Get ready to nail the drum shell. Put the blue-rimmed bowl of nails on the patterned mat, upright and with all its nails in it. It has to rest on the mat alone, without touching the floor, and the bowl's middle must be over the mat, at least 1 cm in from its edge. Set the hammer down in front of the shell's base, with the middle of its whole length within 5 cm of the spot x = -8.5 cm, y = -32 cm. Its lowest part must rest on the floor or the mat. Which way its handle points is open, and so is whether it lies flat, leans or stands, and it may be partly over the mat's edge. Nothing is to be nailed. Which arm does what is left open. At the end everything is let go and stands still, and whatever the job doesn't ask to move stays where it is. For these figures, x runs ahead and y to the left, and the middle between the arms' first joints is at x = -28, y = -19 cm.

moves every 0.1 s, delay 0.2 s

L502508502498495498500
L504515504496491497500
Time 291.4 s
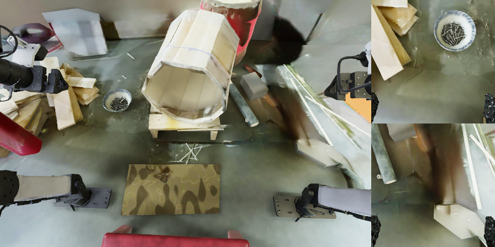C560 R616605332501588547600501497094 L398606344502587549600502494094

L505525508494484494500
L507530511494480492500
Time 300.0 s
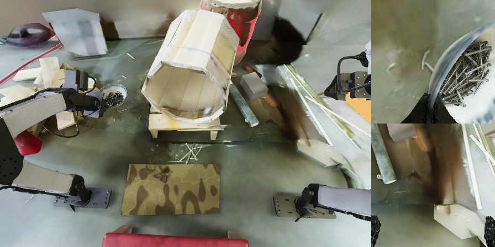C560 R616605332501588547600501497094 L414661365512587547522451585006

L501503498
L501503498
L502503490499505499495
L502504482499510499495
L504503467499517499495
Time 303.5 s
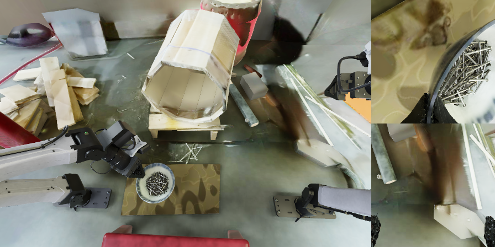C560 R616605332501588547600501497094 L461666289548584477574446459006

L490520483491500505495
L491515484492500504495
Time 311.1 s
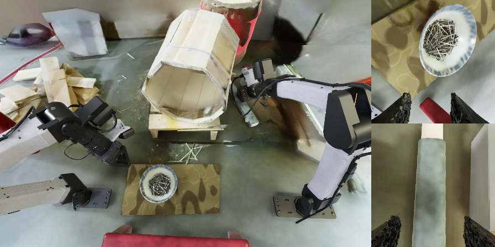C560 R567666384485583554594495533058 L451645293545586476576449461037

hold
R498505505
R495509510500501499500
R492518518
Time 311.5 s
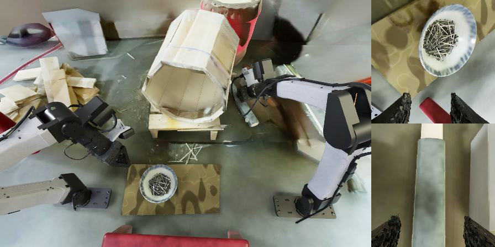C560 R567666384485583554594495533058 L451645293545586476576449461037

R490524523
R491524523
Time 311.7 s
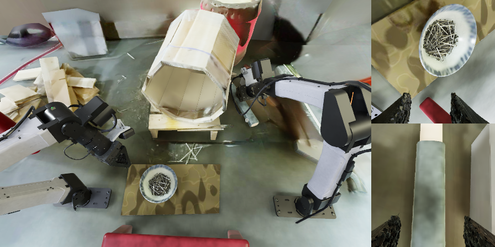C560 R567668386486583554594495533058 L451645293545586476576449461037

R492521522
R494515518
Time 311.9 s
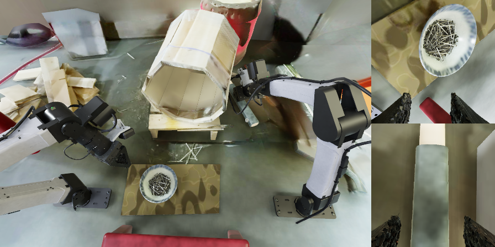C560 R565673390486584553594495532058 L451645293545586476576449461037

R494511516
R496508510
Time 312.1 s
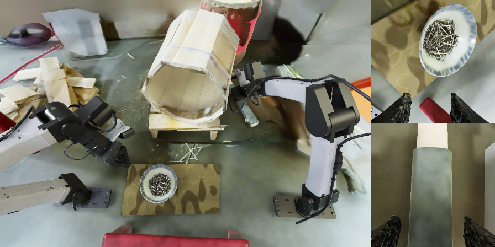C560 R564677393487584553594495532058 L451645293545586476576449461037

R498507505
R499506501501500500493
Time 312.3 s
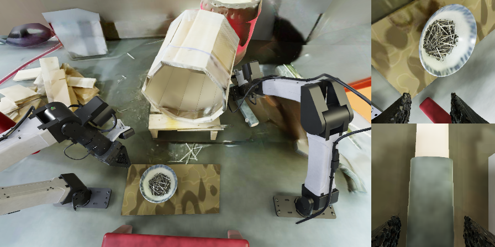C560 R563679395487583553595495532058 L451645293545586476576449461037

R499506501501500500493
R499508500501500500492
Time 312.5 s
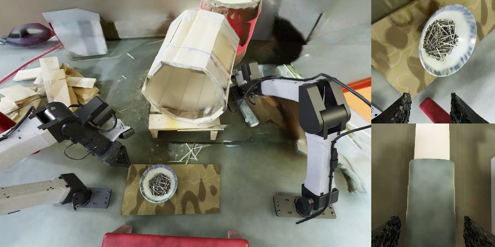C560 R563680396487583554595494532056 L451645293545586476576449461037

R500511498
R500511496499500499494
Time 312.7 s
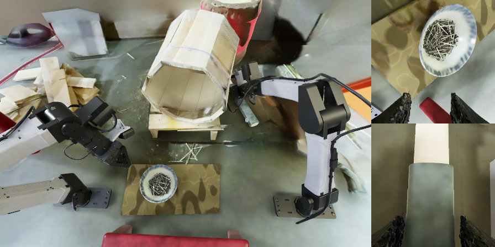C560 R563680397486582555595494532050 L451645293545586476576449461037

R500510495
R501509494
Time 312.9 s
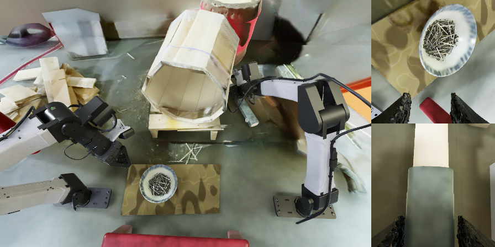C560 R563680398486582556595494532046 L451645293545586476576449461037

R501509494
R501509494
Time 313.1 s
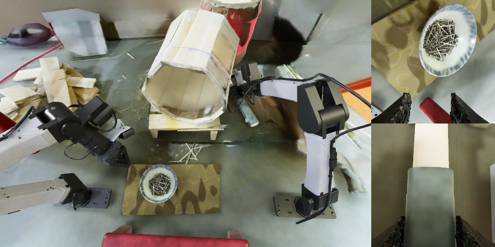C560 R563680398486582556595494532044 L451645293545586476577449461037

R501509494
R501509494498500499460
R501508494498500499460
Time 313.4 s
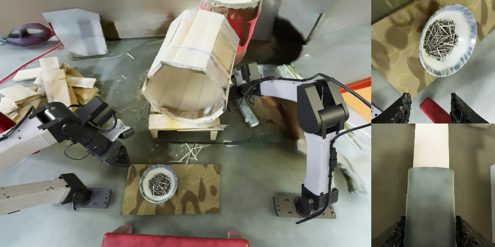C560 R563680398487582556595494532044 L451645293545586476577449461037

R502507495498500499468
R502507495498500499468
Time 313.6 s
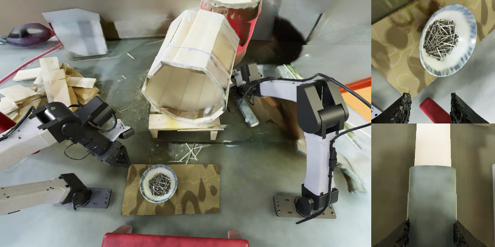C560 R563681397487582556595494532033 L451645293545586476577449461037

R501507495498500499468
R501501496
R501495498499499500490
R503484498500496500490
R504473499501494501490
R508463498502490501490
R510453496504486501490
R512450495505484502490
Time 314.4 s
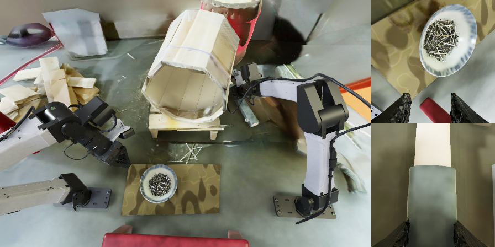C560 R563681397486582556595494532033 L451645293545586476577449461037

R511446495505485503490
R506447499507489503490
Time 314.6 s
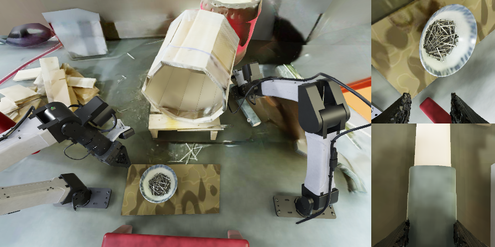C560 R564681397484582554593494536033 L451645293545586476577449461037

R500448504508491504490
R497449505509493504490
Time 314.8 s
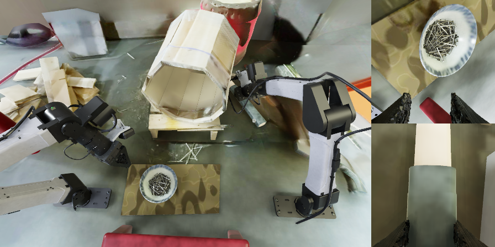C560 R567680395482584552591494541033 L451645293545586476577449461037

R496449506509494505490
R496449506509494505490
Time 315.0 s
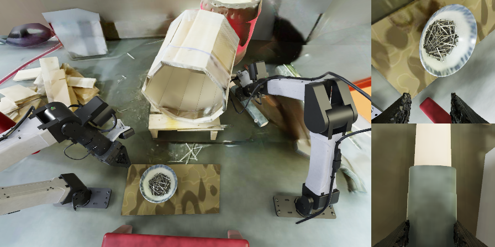C560 R567680395482584551590494542033 L451645293545586476577449461037

R496449506509495505490
R496450508510496505490
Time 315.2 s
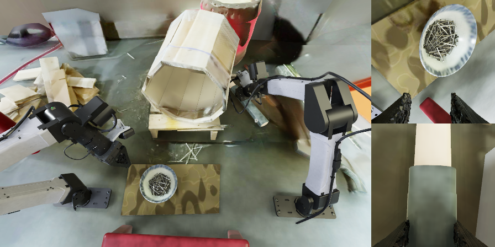C560 R568680394481584551590494543033 L451645293545586476577449461037

R496453512511498504490
R497459514511499504490
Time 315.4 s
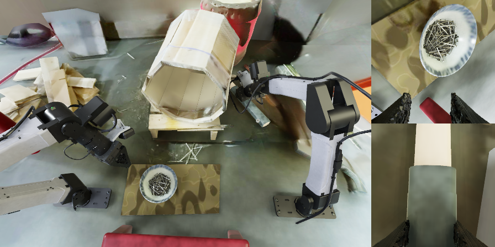C560 R567678393479585549589495545033 L451645293545586476577449461037

R498470513509500503490
R499482511506500502490
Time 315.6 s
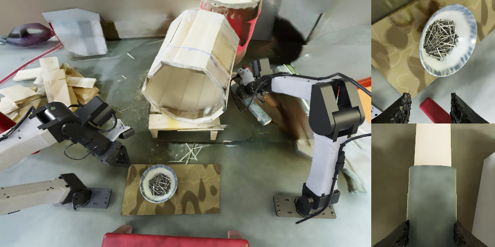C560 R567673393477583551588496547033 L451645293545586476577449461037

R499491509504501501490
R498494509504501500490
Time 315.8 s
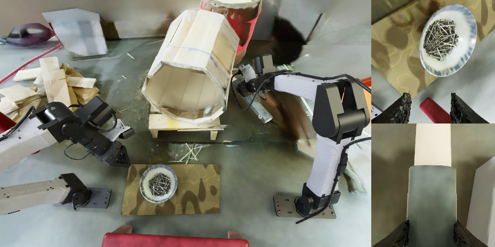C560 R567669394476581553588495547033 L451645293545586476577449461037

R498494509504501500490
R498494508504501500490
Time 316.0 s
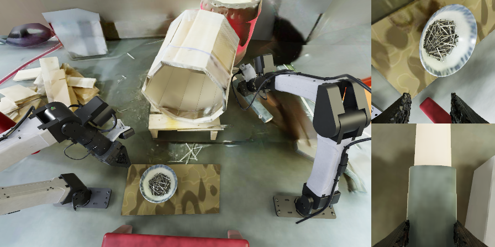C560 R567669394476581553588495547033 L451645293545586476577449461037

R498495507503501500490
R499496506
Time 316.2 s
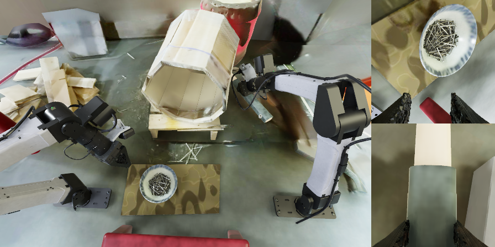C560 R567669394476581554588495547033 L451645293545586476577449461037

R499498504
R500501502
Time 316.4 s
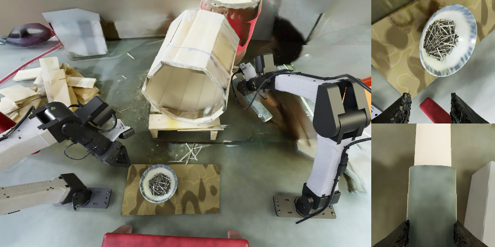C560 R567668395475580555588495547033 L451645293545586476577449461037

R501504500
R501505499
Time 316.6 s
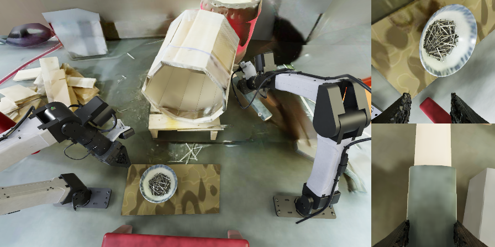C560 R567666396475579556588494547033 L451645293545586476577449461037

R501505499
R501505499
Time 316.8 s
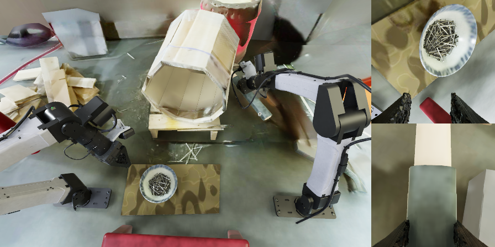C560 R567666396475579557588494547033 L451645293545586476577449461037

R501504499
R501504499
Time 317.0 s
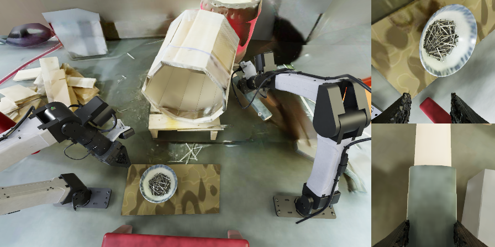C560 R567666396476579557588494546033 L451645293545586476577449461037

R501504499
R500504499
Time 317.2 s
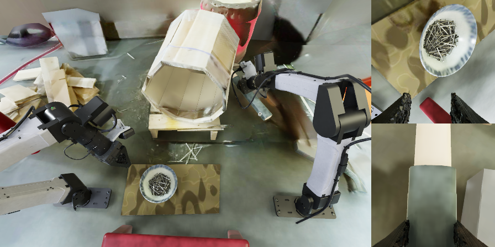C560 R567666396476579557589494546033 L451645293545586476577449461037

R503500492
R506496485
R511491472
R515485460
R518478454499500500490
R519472456
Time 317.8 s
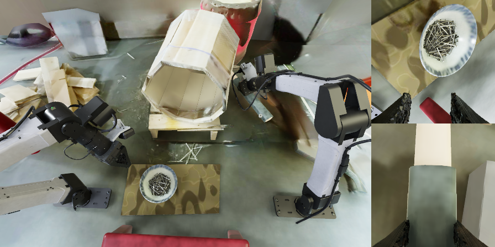C560 R568667393477580555589494546033 L451645293545586476577449461037

R520475455
R520485451498500500490
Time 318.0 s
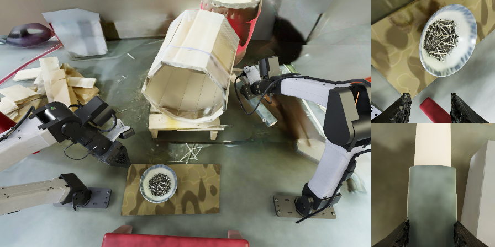C560 R570664386477580555589494546033 L451645293545586476577449461037

R519495449497499500490
R517502447496497500490
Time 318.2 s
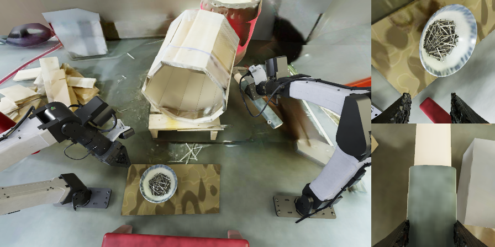C560 R573659381477578558589493544033 L451645293545586476577449461037

R516507444495496500490
R514508444495494500490
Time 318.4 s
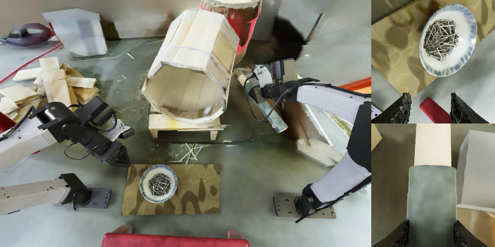C560 R575656375478578558590493543033 L451645293545586476577449461037

R511510444495492500490
R508513443495490501490
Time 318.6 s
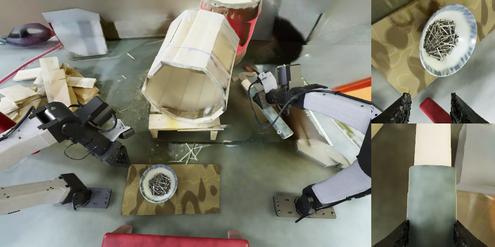C560 R578656368478579558590493543033 L451645293545586476577449461037

R506518441494487501490
R504523440493485502490
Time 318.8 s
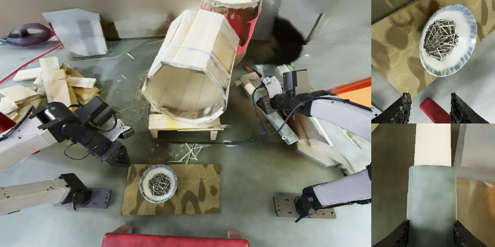C560 R581656362478578558589492544033 L451645293545586476577449461037

R501525440493483502490
R499526439493481503490
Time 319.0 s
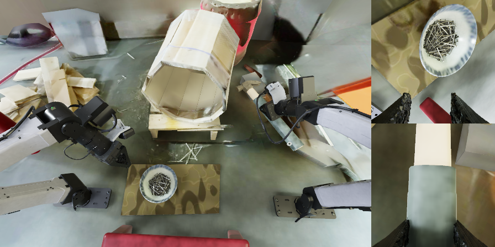C560 R582657355476578557588492547033 L451645293545586476577449461037

R495526438492479503490
R492525437492477504490
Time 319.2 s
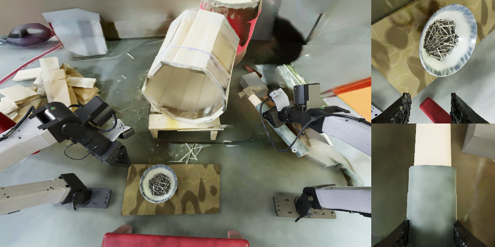C560 R584658348473579556585492552033 L451645293545586476577449461037

R488525435492474505490
R486525432491472506490
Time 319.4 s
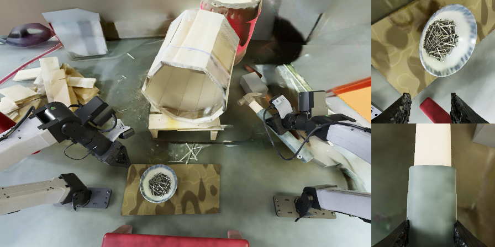C560 R585660342470579554581492558033 L451645293545586476577449461037

R483525430490471506490
R479523428489469507490
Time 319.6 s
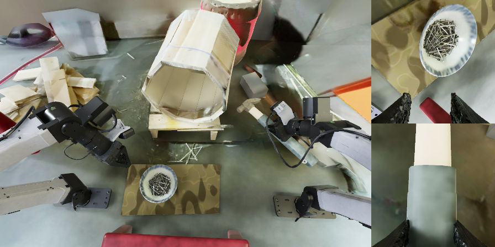C560 R585661336465579551576492565033 L451645293545586476577449461037

R475521427489468508490
R472520425488467509490
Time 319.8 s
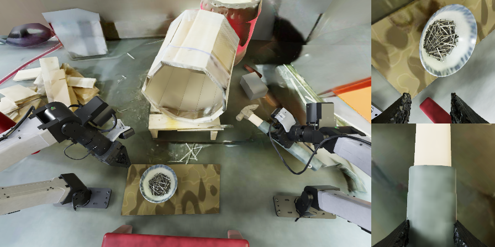C560 R585663329460579547568492573033 L451645293545586476577449461037

R468518424487466509490
R465516422486466509490
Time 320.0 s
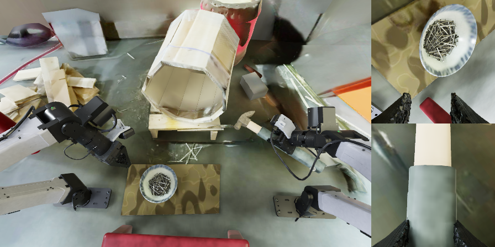C560 R583664324455579541558491581033 L451645293545586476577449461037

R471514435486474509490
R465513435485473509490
